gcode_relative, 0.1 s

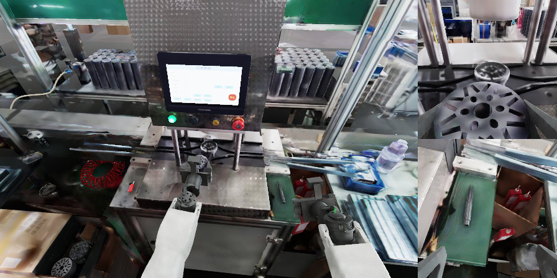R 554 -297 80, 78 -9 -62, 2 -99 17, 89. L 722 97 96, 98 -16 -12, -17 -99 0, 75. Base. Camera 156 60 742, 74 -1 -67, -1 -100 0

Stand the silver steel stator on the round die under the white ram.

T1 G91 G1 X0.0 Y0.0 Z0.0 A0.0 B0.0 C0.0 S89.3
T2 G91 G1 X0.0 Y0.0 Z0.0 A0.0 B0.0 C0.0 S34.5
